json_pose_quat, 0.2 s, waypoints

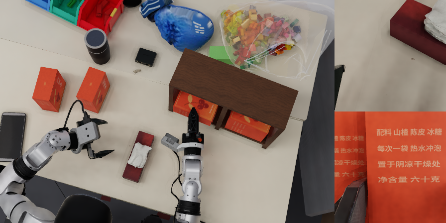R 428 -137 119, 96 28 0, -1 1 100, 51. L 295 82 91, 46 -69 -55, -85 -53 -4, 81. Camera 42 -174 1392, 28 8 -96, 30 -95 0
{"right": {"position": [0.428, -0.137, 0.119], "rotation": [0.430, 0.422, 0.566, 0.563], "gripper": 0.051}, "left": {"position": [0.295, 0.082, 0.091], "rotation": [0.212, 0.767, -0.434, 0.422], "gripper": 0.081}}

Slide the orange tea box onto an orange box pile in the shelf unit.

{"right": {"position": [0.423, -0.138, 0.119], "rotation": [0.428, 0.424, 0.568, 0.561], "gripper": 0.070}, "left": {"position": [0.302, 0.115, 0.096], "rotation": [0.174, 0.794, -0.356, 0.462], "gripper": 0.082}}
